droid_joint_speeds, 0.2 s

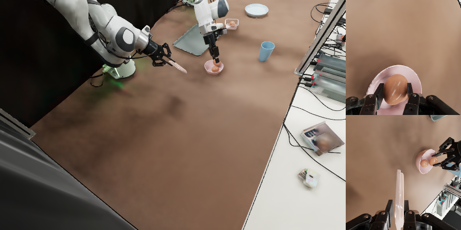R joints -135 35 105 -159 -147 195 -38, 367 -489 205, 57 42 -71, 25 73 63, 20. L joints -70 68 20 -60 9 155 -119, 512 -210 68, 52 -27 -81, 55 -62 56, 41. Camera 853 -1124 863, -36 44 -82, 83 55 -8

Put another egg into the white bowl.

[0.00, 0.00, 0.00, 0.00, 0.00, 0.00, 0.00, 1.00, 0.00, 0.01, 0.00, 0.03, -0.01, -0.04, 0.07, 0.38]
